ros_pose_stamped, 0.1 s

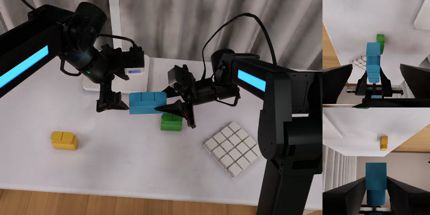R 392 -74 167, -2 91 -42, -100 -3 -1, 29. L 395 11 208, 1 -53 -85, 100 3 0, 83. Camera 4 -31 777, 52 -7 -85, -2 -100 6
right_pose: {position: {x: 0.3923, y: -0.0739, z: 0.1666}, orientation: {x: -0.605, y: 0.588, z: 0.383, w: 0.376}}
right_gripper: {position: 0.0295}
left_pose: {position: {x: 0.3954, y: 0.0110, z: 0.2085}, orientation: {x: 0.669, y: 0.691, z: -0.192, w: 0.196}}
left_gripper: {position: 0.0832}

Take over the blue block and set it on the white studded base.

right_pose: {position: {x: 0.3905, y: -0.0805, z: 0.1659}, orientation: {x: -0.601, y: 0.592, z: 0.380, w: 0.380}}
right_gripper: {position: 0.0000}
left_pose: {position: {x: 0.3900, y: 0.0362, z: 0.2268}, orientation: {x: 0.670, y: 0.688, z: -0.202, w: 0.193}}
left_gripper: {position: 0.0840}
